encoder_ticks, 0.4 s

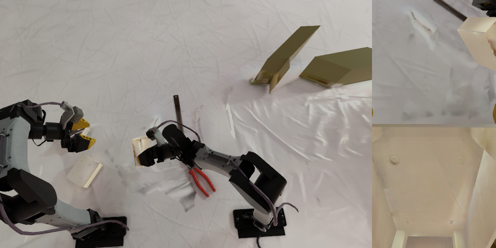R joints 48 111 62 15 -39 39, 248 127 105, -4 90 -43, 48 -36 -80, 67. L joints 23 105 92 -91 49 79, 323 314 196, 16 -74 -65, -80 -49 35, 93. Camera 42 -28 886, 39 -2 -92, -6 -100 0
2597,3313,2756,2222,1608,2495,67,2309,3239,3096,1018,2600,2948,93

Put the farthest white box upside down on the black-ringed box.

2563,3340,2728,2436,1503,2469,47,2269,3166,2990,1003,2795,3037,94
